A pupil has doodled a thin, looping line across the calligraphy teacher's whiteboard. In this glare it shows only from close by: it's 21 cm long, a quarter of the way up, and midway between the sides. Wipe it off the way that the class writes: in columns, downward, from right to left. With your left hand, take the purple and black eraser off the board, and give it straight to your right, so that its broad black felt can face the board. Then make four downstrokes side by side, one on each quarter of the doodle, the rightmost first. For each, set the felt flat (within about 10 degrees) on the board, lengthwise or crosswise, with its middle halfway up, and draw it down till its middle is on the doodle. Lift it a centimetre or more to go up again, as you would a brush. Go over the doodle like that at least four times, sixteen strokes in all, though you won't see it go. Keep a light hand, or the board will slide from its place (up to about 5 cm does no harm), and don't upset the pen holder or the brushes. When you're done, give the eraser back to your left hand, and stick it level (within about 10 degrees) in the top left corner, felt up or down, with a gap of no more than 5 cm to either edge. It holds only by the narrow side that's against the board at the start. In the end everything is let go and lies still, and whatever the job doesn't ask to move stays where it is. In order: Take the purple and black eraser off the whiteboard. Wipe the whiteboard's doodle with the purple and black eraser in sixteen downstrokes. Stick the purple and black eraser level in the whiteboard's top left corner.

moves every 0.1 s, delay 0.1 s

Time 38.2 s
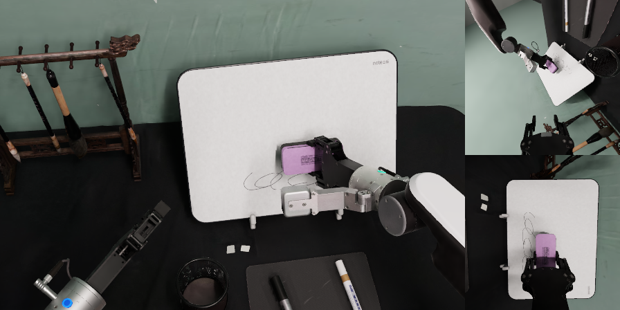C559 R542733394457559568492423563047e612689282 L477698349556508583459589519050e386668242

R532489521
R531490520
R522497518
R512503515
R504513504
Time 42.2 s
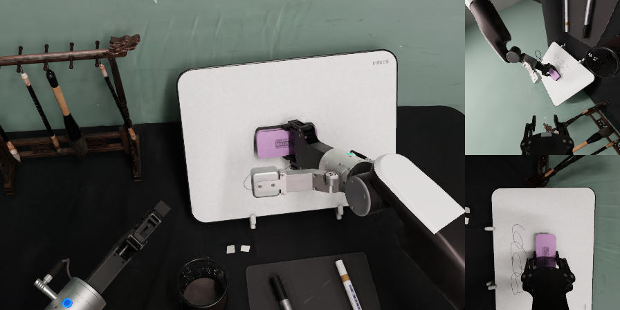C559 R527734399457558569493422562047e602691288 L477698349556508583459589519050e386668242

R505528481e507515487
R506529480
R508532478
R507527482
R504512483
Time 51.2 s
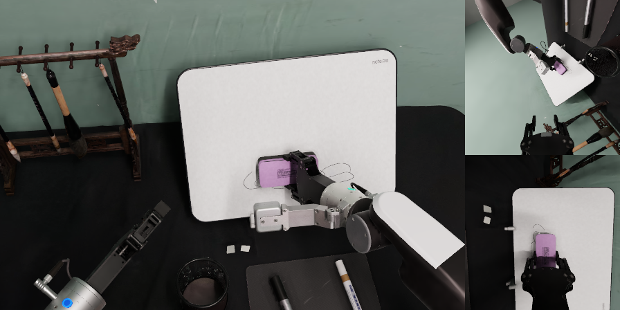C559 R529746390457558569493422562047e605696282 L477698349556508583459589519050e386668242

R500497483
R486477499e495499504
R474464515e480494518
R465455529
R466457533
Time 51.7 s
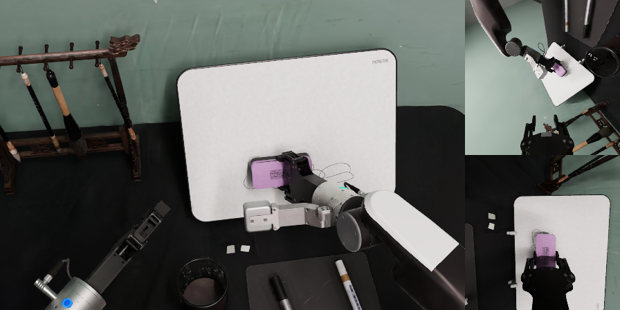C559 R522736392458560568492423564047e602695285 L477698349556508583459589519050e386668242

R476475526
R483492518
R493511505
R496517495
R500526484
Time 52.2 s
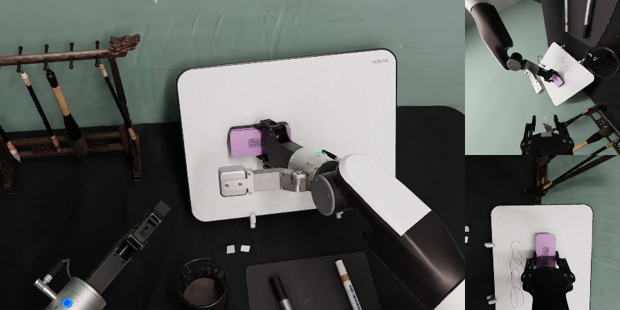C559 R515733399457559569493422562047e594693290 L477698349556508583459589519050e386668242

R503531478
R503528481
R503525484
R503523485
R504522485
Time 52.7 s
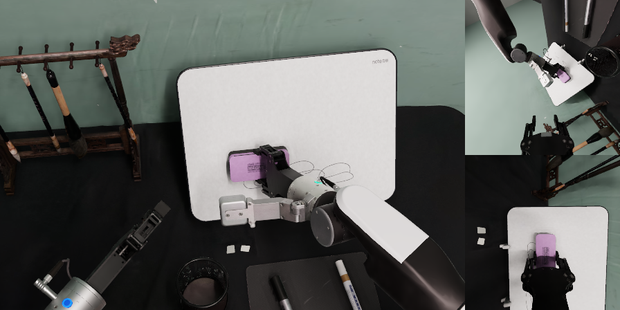C559 R515742391456558569493422562047e597698286 L477698349556508583459589519050e386668242

R504519487
R503516491
R504505489
R507496484
R504494490
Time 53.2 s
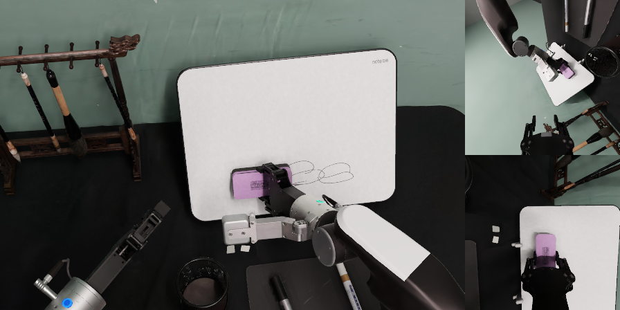C559 R518746385458560568492423563047e600700283 L477698349556508583459589519050e386668242

R500498497
hold
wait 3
R500495495498500501490
R501492491497500502490
R503483488494502505490
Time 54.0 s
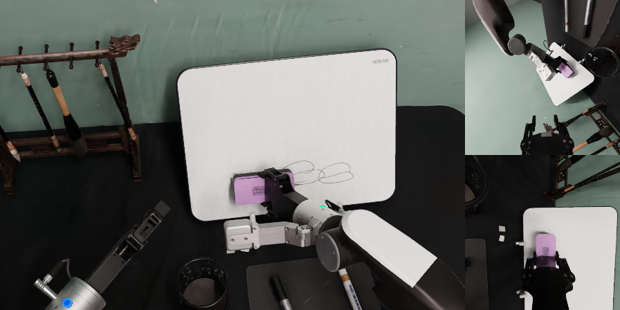C559 R518744382456561567493424565047e602699282 L477698349556508583459589519050e386668242

R504479484490503507490
R503474488489504508490 L502500501
R503473494488504508490 L505501502
R502471497487504509490 L513502506501499499500
R503471498487505510490 L520502509501498499500
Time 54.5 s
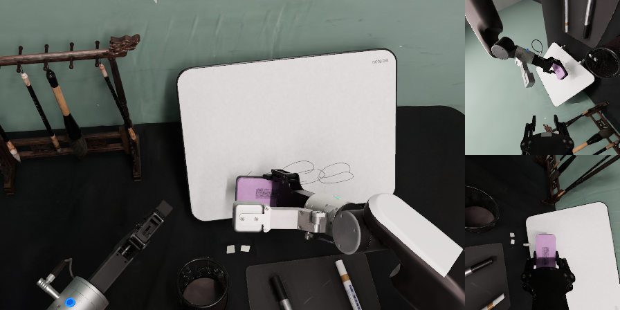C559 R518734375452568556507439579047e605697282 L479699350555508583459589519050e387670244

R503471498487505510490 L527503510501498499500
R502472497487504509490 L529503511502497499500
R501472498487504509490 L530504511501497498500
R501472498487505510490 L531504511501498498500
R501473498488505509490 L529503511502498499500
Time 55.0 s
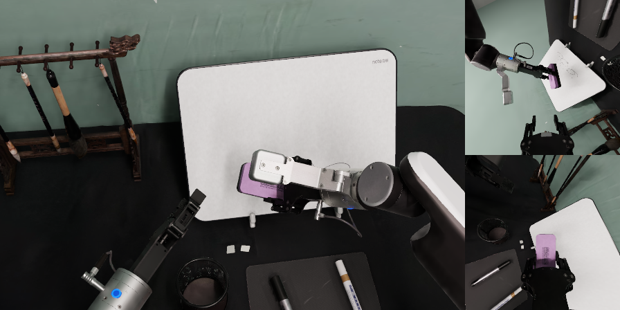C559 R520721373444571542522465591047e605693285 L491701355550505586459589518050e394680255

R500476497489503508490 L526502509
R500482499493502506490 L519502506501499499500
R501485500494503505490 L515501506
R500487498494502504490 L514502505500498500500
R499488499495501504490 L512501505
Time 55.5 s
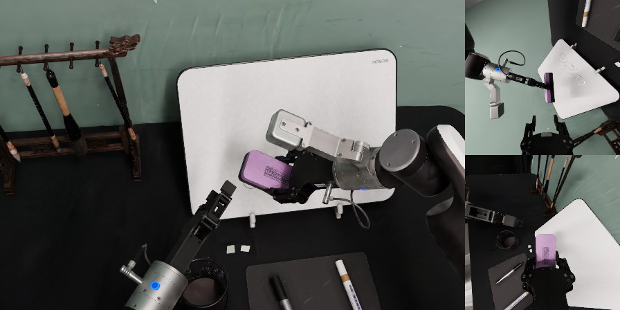C559 R520712371437571532531485594047e604690287 L502702360547503588459589518050e402687264

R499490499496501503490 L511500503
R500492500497501503490 L507500503501499500500
R500493500498501502490 L505500502
R500494500497501502490 L506501502
R499493499497501502490 L507501503
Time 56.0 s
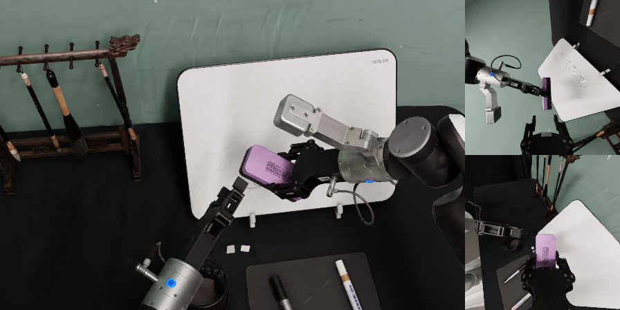C559 R520709370434570529533492594047e604689288 L505703361546503589459589519050e405689267

R500493500497501502490e504491502 L507501503501499499500
R499495499e504492501 L504500502e505506501
R503499502 L503501500
hold
hold
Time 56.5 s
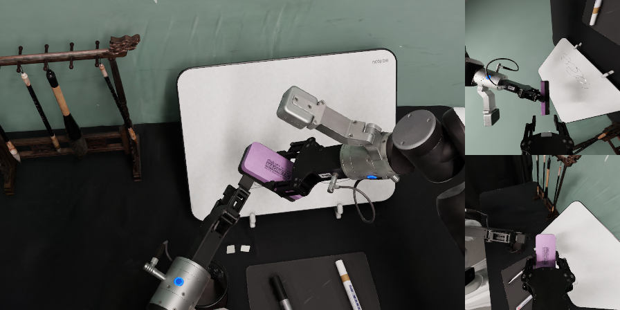C559 R520707370433569527534496594047e604687289 L507703362545501589460589519050e407691268

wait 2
L504501509
L508502516
L509500516
L505499509
L504499508
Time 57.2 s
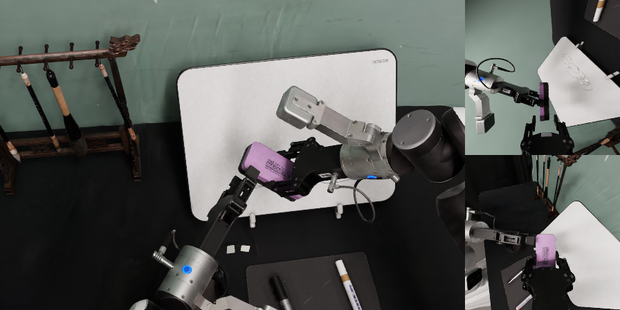C559 R520707370433569528534496594047e604687289 L510704367545502589459589519050e411692271

L504499509
L505499508
L504499507
L504499507
L503499507
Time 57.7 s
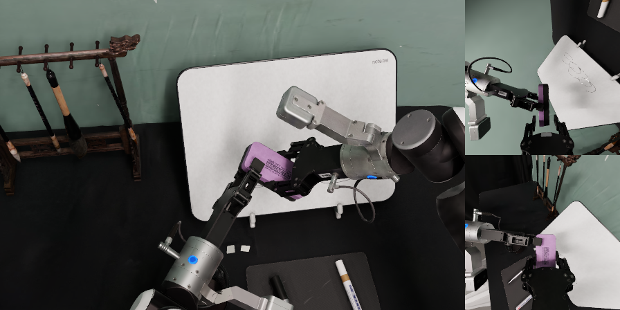C559 R520707370433569528534496594047e604687289 L512704371545502589459589519050e413693273

L504499507
L503499505
L501498502500500500460
L500498500500500500460
L500498500500500500463
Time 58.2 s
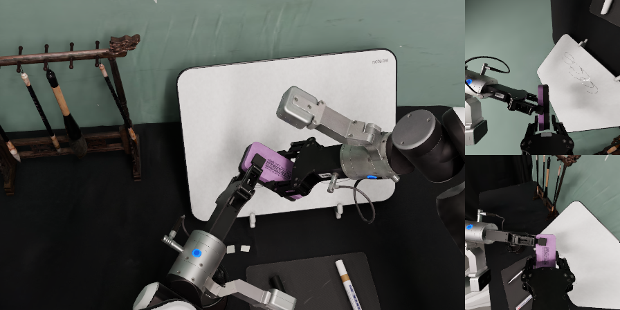C559 R520707370433569528534496594047e604687289 L513704372545502589459589519032e415693274

L500500500500500500476
L500500500500500500477
L500500500500500500477
L500499500
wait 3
R500500501500500500520
R500500501500500500520
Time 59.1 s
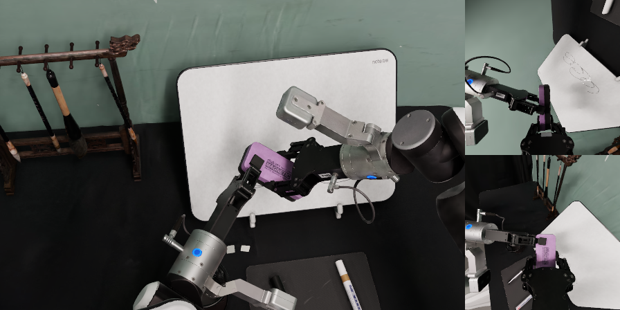C559 R520707370433569528534496594049e604687289 L513704372545502589459589519025e415693275

R500500500500500500517
hold
hold
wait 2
R503497498 L499502500
R507493497 L498504501
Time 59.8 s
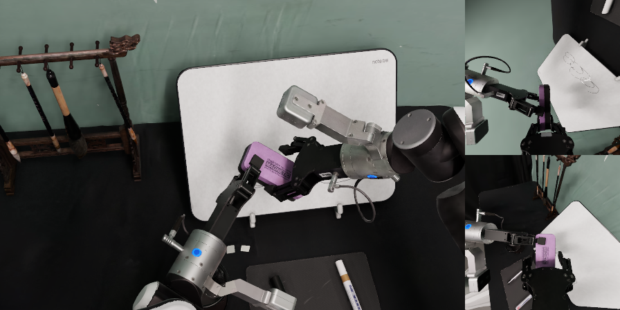C559 R520706370433569528534495594066e605686288 L513704372545501589460589519025e415693275

R516485494 L495508504498499500490
R522479493 L493510506497498499490
R529479495 L491506512494495497490
R533482496e525481489 L489503517491493495490
R523489498e520483492 L494498512494495496490
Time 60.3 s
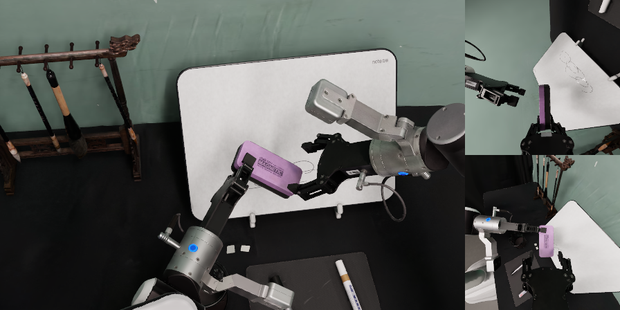C559 R531698366432569527534497594066e612682286 L509708377540508591462592508025e416693275

R526492501 L492497514493494496490
R529492498 L490498519489492495490
R526492500 L492494516493493496490
R526492500 L492493517492493495490
R531490499e517482488 L489498521487491494490
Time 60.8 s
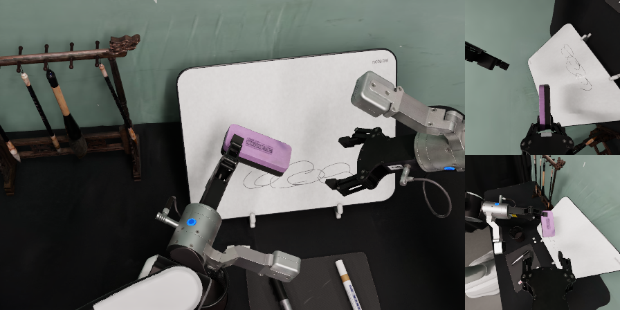C559 R543694366433569528534496594066e619676282 L505707383531519593468594491025e419692278

R524493501e515483490 L492493516493493496490
R517496502 L493493516493493495490
R512497499 L489498521488490494490
R509498500 L487492526487489493490
R504500500 L488493525487489492490
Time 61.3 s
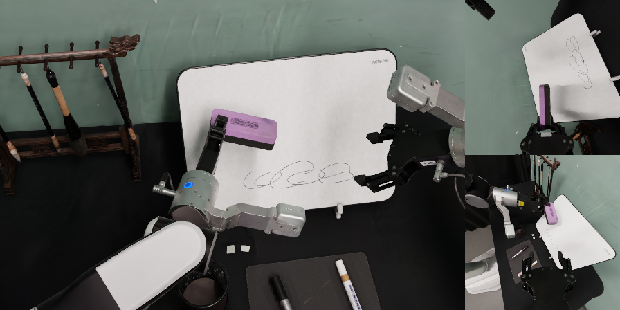C559 R552691366433569528534495594066e624671278 L499707393518537591481592467025e425689284

Re504491497 L487493526487489493490
Re505489497 L489495523488490494490
R503500501 L493493516493493496490
L496499513495495496490
L496503513494495496490
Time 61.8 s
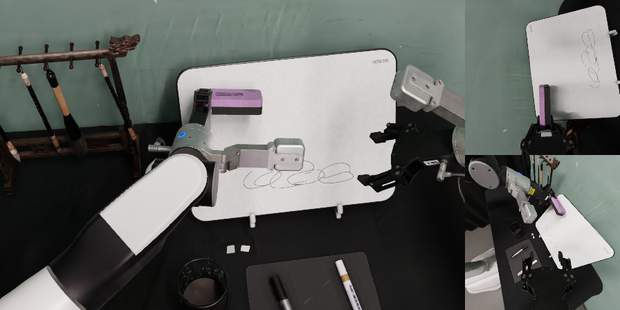C559 R553691366433569528534495594066e625668278 L493706404508554584498584446025e434683292

L496503512494495497490
L498501510496496498490
Re504491497 L499502507496497498490
Re504490497 L499503506497498498490
R503500501 L500502507498498498490
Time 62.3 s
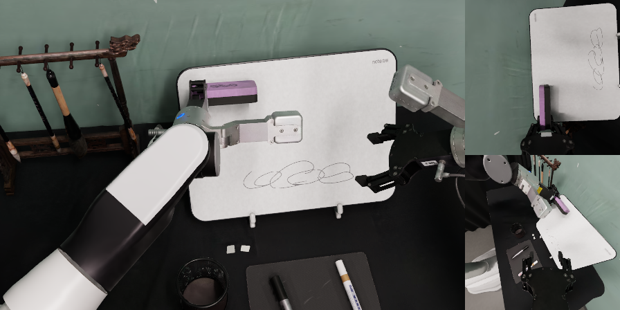C559 R552691366433569528534496594066e626667277 L492708408505560580505579439025e440680295

L500504506497498498490
L501503505497498499490
L500501503
hold
hold
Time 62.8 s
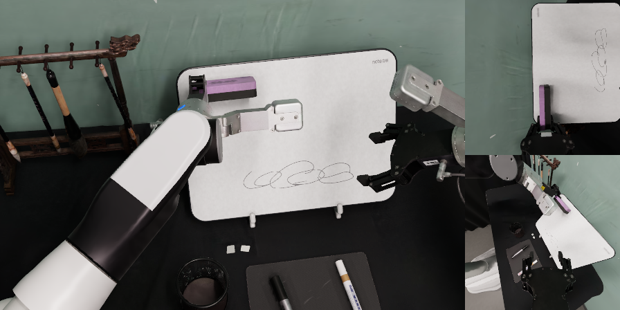C559 R552691366433569528534496594066e626666277 L492709410503563578508577437025e443679296

hold
hold
hold
L500501502
L500502503
L500502503
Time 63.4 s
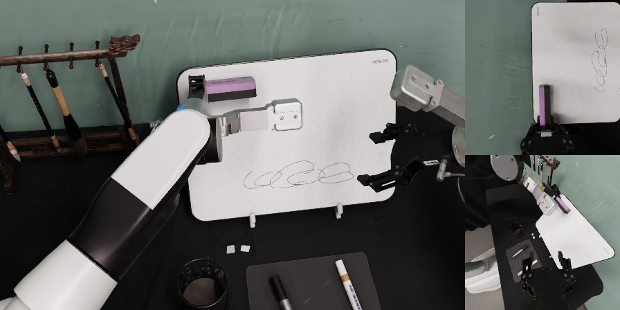C559 R553691366433569528534496594066e626666277 L491710411503563577508577437025e444679296

L500502503
L500503504
L500503504
L500500500
L500500500
